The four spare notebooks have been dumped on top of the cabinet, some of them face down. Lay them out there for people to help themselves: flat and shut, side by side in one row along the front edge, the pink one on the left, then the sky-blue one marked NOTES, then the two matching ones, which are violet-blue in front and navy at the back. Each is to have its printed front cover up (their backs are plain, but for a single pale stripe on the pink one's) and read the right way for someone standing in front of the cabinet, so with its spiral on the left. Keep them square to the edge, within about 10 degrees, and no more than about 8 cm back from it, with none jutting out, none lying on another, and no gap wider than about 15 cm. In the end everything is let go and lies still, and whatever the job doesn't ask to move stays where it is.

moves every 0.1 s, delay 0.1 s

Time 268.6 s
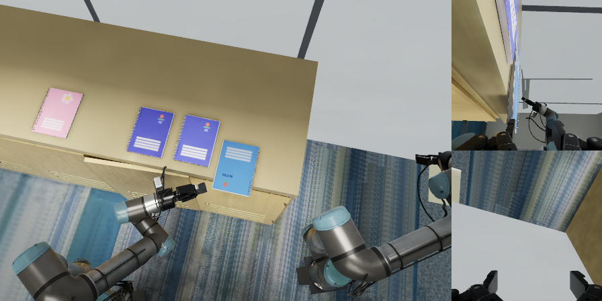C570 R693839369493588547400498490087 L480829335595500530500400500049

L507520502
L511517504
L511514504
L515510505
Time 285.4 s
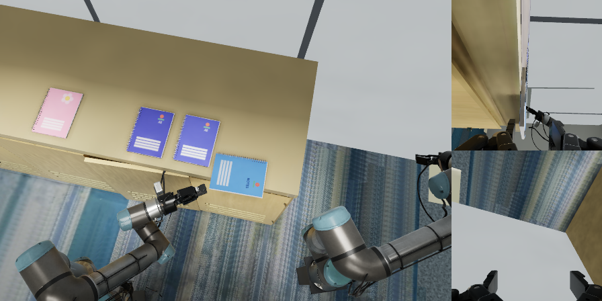C570 R693839369493588547400498490087 L480834335593500537500400500049

L517507506
L520505507
L522504507
L523503507
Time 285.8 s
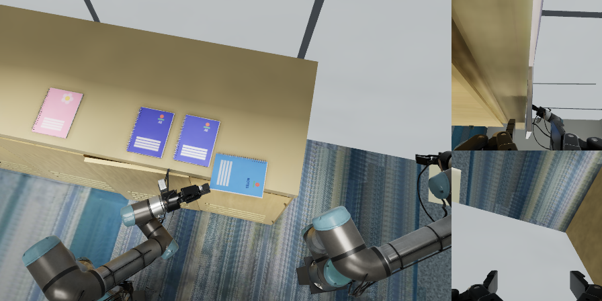C570 R693839369493588547400498490087 L483836336594500534500400500049

L523502507500500500485
L522501507500500500485
L518501506500500500460
L513501504500500500460
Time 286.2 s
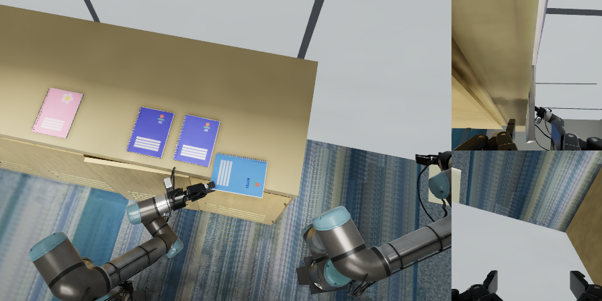C570 R693839369493588547400498490087 L488836338594500534500400500042

L508501502500500500465
L505501501500500500467
L504501501500500500482
L503501501500500500492
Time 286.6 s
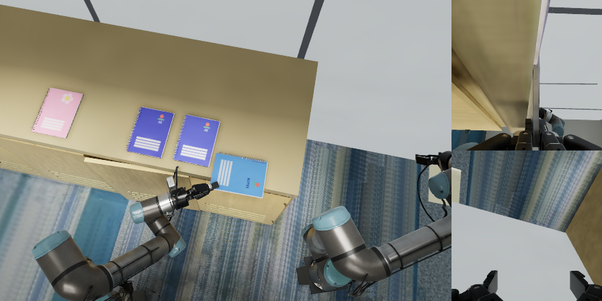C570 R693839369493588547400498490087 L491836339594500534500400500009

L502501500500500500492
L502500500500500500492
L502494500
L502488500
L502482500
L501478500
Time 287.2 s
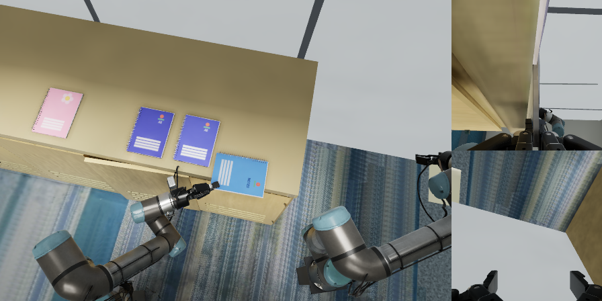C570 R693839369493588547400498490087 L491835339594500534500400500009

L501476500
L501475500
L501474500
L501474500
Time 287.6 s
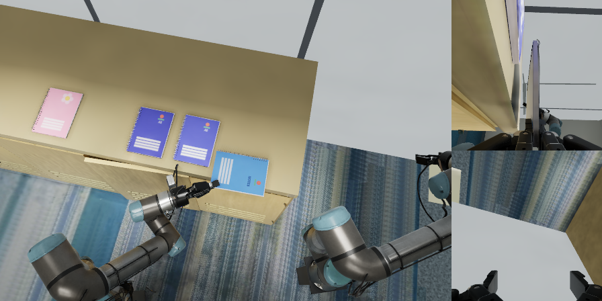C570 R693839369493588547400498490087 L491830339594500534500400500009

L501474499
L501474499
L500474499
L501474499
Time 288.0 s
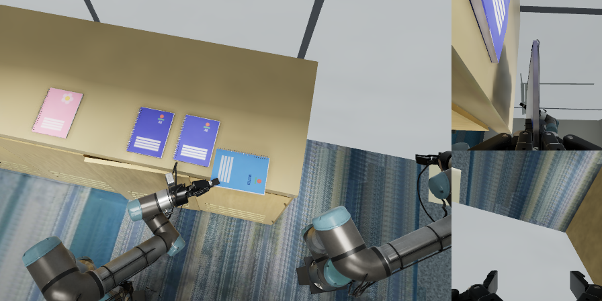C570 R693839369493588547400498490087 L491824339594500534500400500009

L501474500
L501474500
L501474500
L500480500
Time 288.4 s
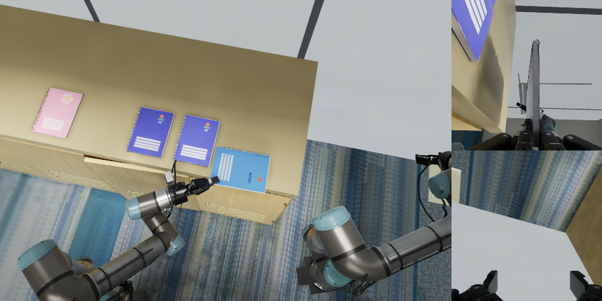C570 R693839369493588547400498490087 L491818339594500534500400500009

L500486500
L500491500
L500495499
L500497500
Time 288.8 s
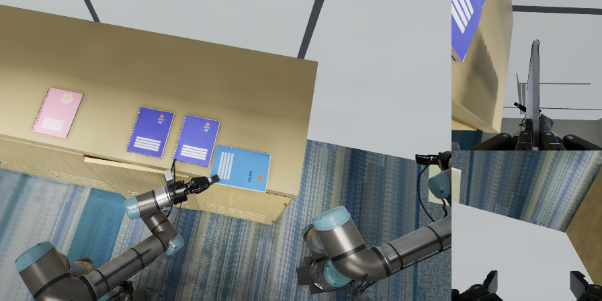C570 R693839369493588547400498490087 L491815339594500534500400500009

L501498500
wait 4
L499500503500499500492
L495501511499495501492
L488503523497490502492
L478505538496484503492
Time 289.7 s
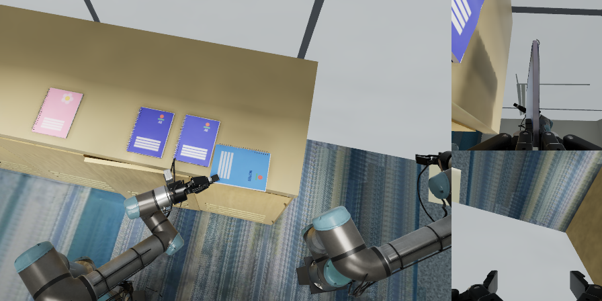C570 R693839369493588547400498490087 L491814340594500535500400500009

L465506553494478504492
L452509566493471505492
L437512575492465506492
L422514581491460506492
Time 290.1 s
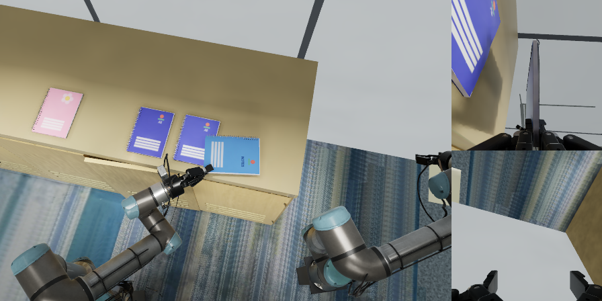C570 R693839369493588547400498490087 L484815352586505550503400505009

L407515583491456507492
L392515580491453508492
L413512559493464506492
L404511553494462507492
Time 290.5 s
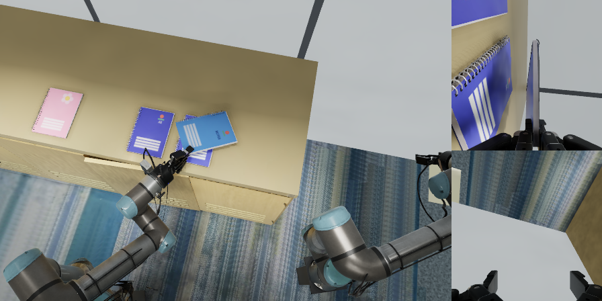C570 R693839369493588547400498490087 L463819371563514576505401514009

L395509547495461507492
L380507543496457508492
L369504536497454509492
L397502524498464507492
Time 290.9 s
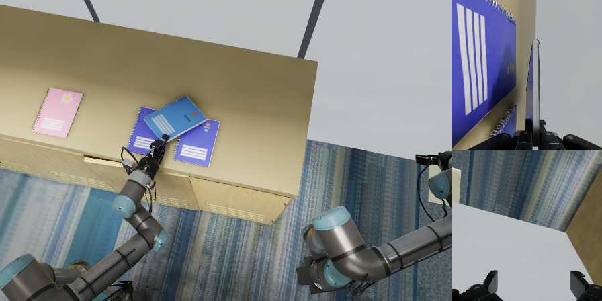C570 R693839369493588547400498490087 L438821383534521592505402520009

L396500516498465508492
L399497508499466508492
L396494502499466509492
L399492497500467509492
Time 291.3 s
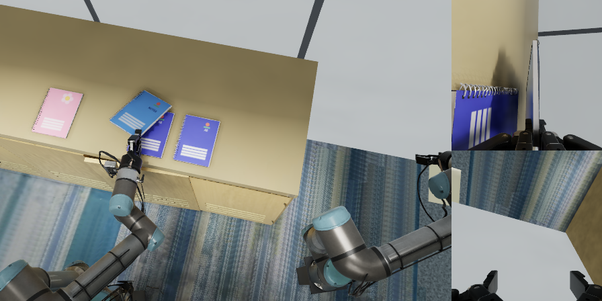C570 R693839369493588547400498490087 L412821388503524597505403523009

L409491493501470508492
L425491491501475507492
L445493492501482505492
L465495494501488503492
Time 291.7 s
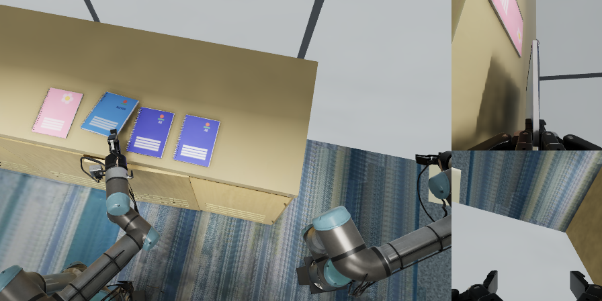C570 R693839369493588547400498490087 L390819387477523595505403524009

L480498496500493502492
L489499498500497501492
L494500499
L497500499
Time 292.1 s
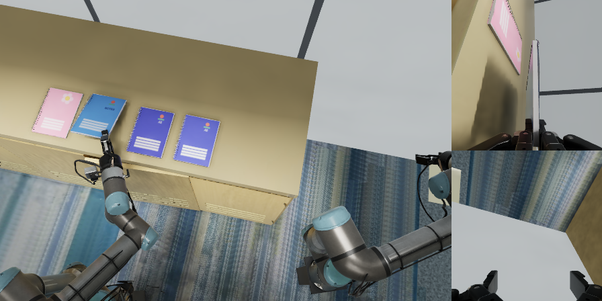C570 R693839369493588547400498490087 L384818385469522593505403524009

L498501499
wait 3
L499507500
L499513500
L499518500
L500522500
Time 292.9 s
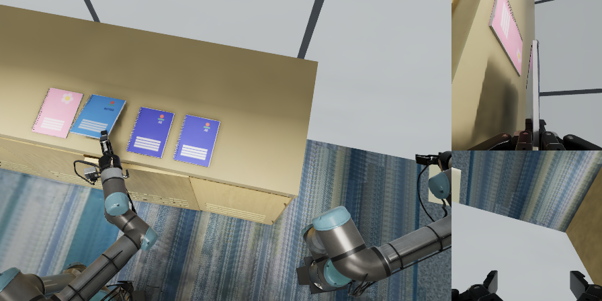C570 R693839369493588547400498490087 L384819385469522593505403524009

L500523500
L500518500500500500525
L500513500500500500525
L500508500500500500527
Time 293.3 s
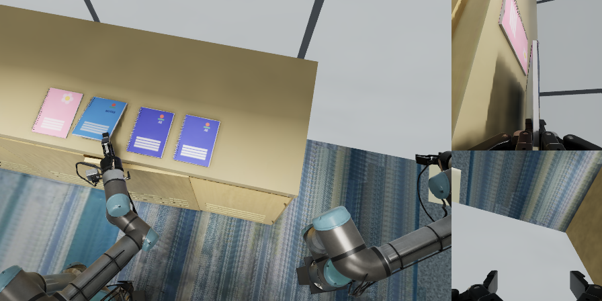C570 R693839369493588547400498490087 L383824385469522593505403524009

L500505500500500500527
L500507500493500502515
L500509500486500503500
L500511500480500505500
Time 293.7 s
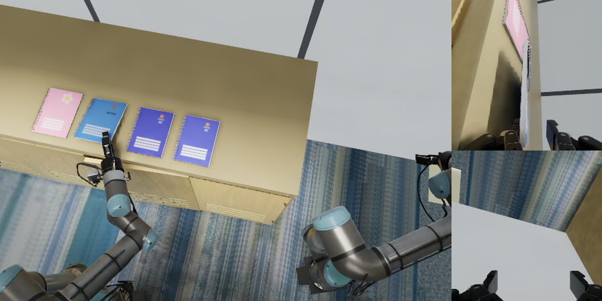C570 R693839369493588547400498490087 L383826385469523592506404526035

L499510499477499505500
L499511498475499506500
L498511498474499506500
L497508492480500505500
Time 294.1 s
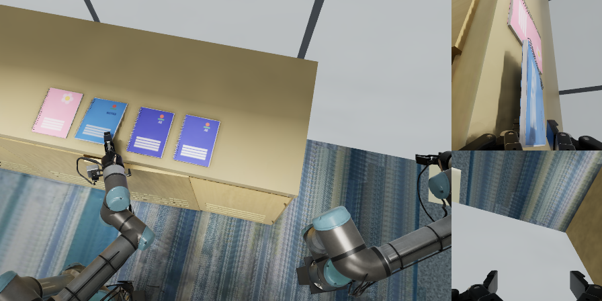C570 R693839369493588547400498490087 L384829385468538587510410543036

L496505486486500503500
L495502481492500502500
L494500478496500501500
L495499478
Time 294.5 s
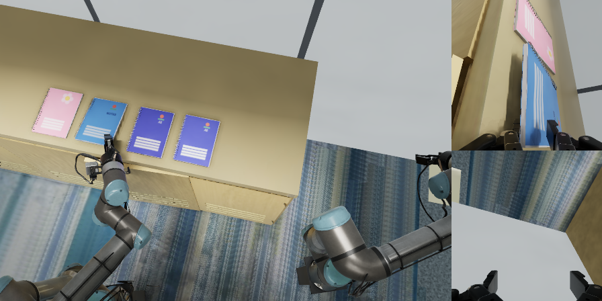C570 R693839369493588547400498490087 L383830383466549581512417555036

L495500478
L495500480
L496500483
L497494486500500500516
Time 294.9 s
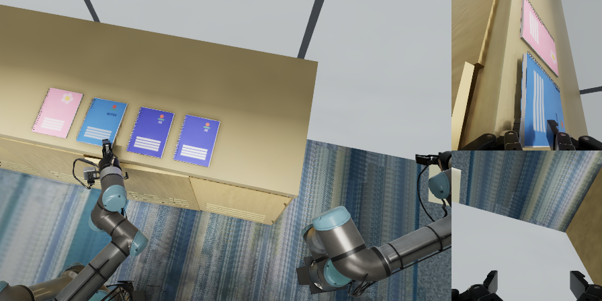C570 R693839369493588547400498490087 L382830377466549580512418556036

L498488489500500500516
L498482492500500500534
L498478493500500500534
L499475494500500500538
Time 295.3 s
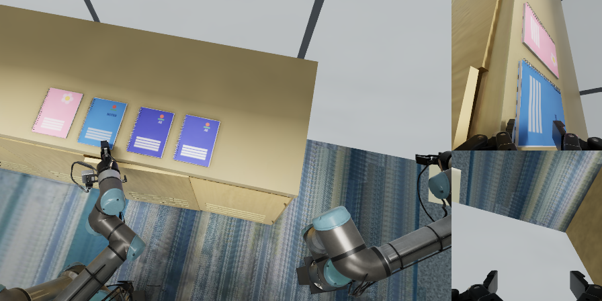C570 R693839369493588547400498490087 L381829375466550580513418556051

L499475494500500500536
L499480496500500500522
L500486497500500500518
L500491498
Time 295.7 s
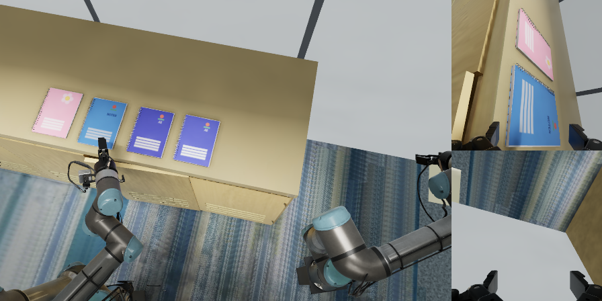C570 R693839369493588547400498490087 L381823373466550580513418556086

L500495499
L500496500
L500497500
L500498500
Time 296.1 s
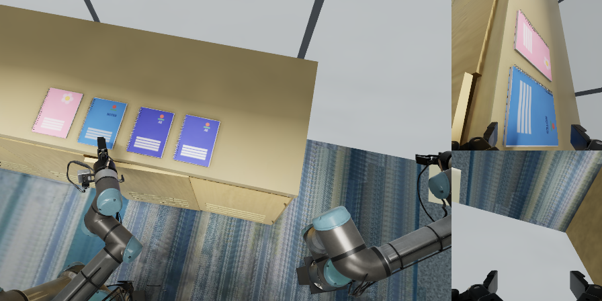C570 R693839369493588547400498490087 L381822373466550580513418556088

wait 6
L500497496
L500494485
L499489470499499499500
L497485455
L492483442
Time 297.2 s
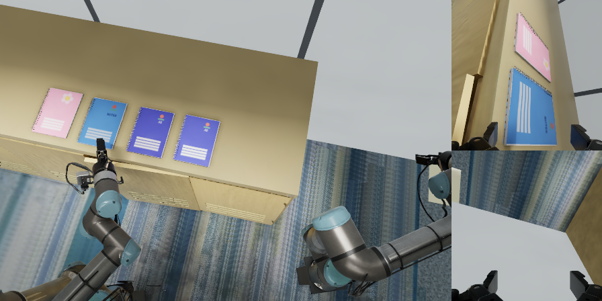C570 R693839369493588547400498490087 L381820370466550580512418556088

L487483436
L482485436
L480488443501501501500
L482492456
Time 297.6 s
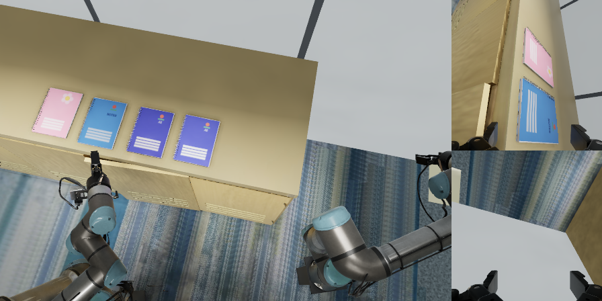C570 R693839369493588547400498490087 L378816355466551579511418557088

L487496472
L492498484
L496500492
L498501496
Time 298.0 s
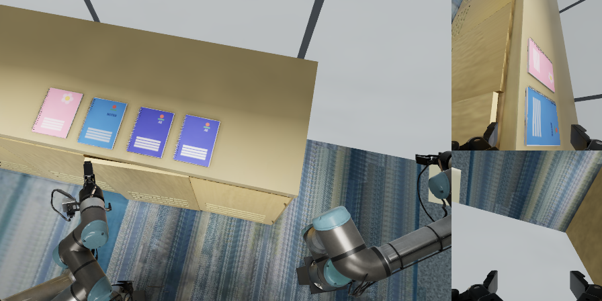C570 R693839369493588547400498490087 L375814347466550580512418556088

L500501498
hold
hold
hold
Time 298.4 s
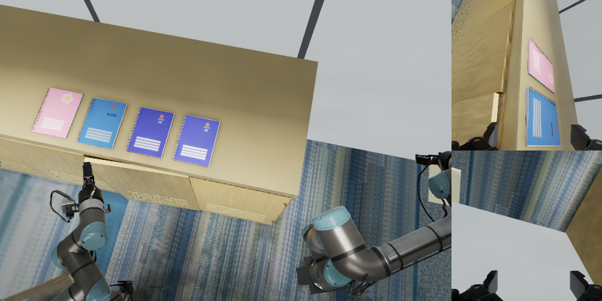C570 R693839369493588547400498490087 L375814346466550580512418556088

hold
hold
hold
hold
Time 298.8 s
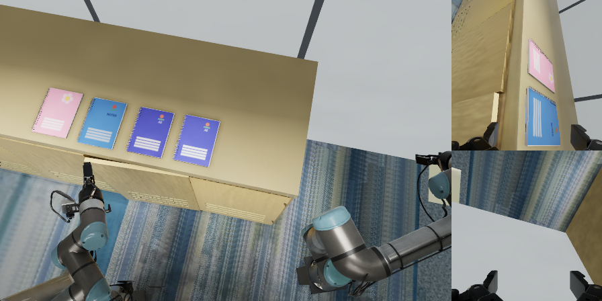C570 R693839369493588547400498490087 L375814346466549580513418556088

hold
hold
hold
hold
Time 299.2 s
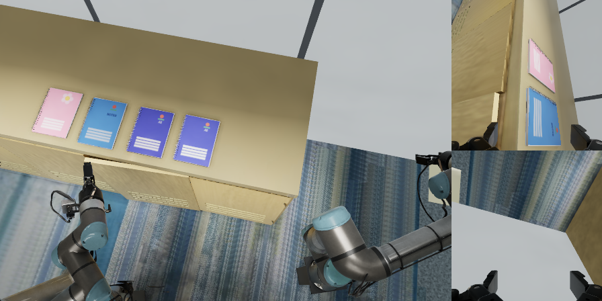C570 R693839369493588547400498490087 L375814346466550580513418556088

hold
hold
hold
hold
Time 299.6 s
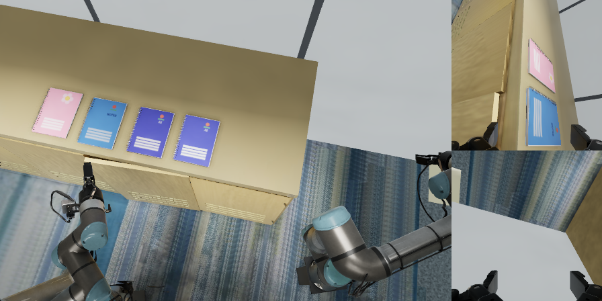C570 R693839369493588547400498490087 L375814346466550580513418556088

done
